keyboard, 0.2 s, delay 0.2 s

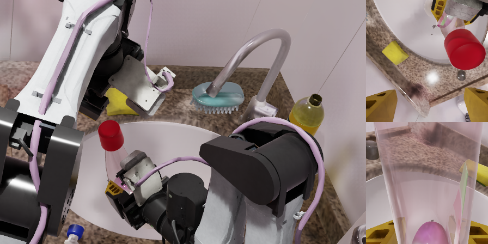R 99 819 610, -58 30 75, 68 -32 66, 40. L 40 623 624, 20 94 27, -44 33 -84, 63. Camera 856, 18 72 67, 97 -25 0

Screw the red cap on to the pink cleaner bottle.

R> d27 r10 w4 e8 j1 x16 L> f4 s1 k2 q8 j1
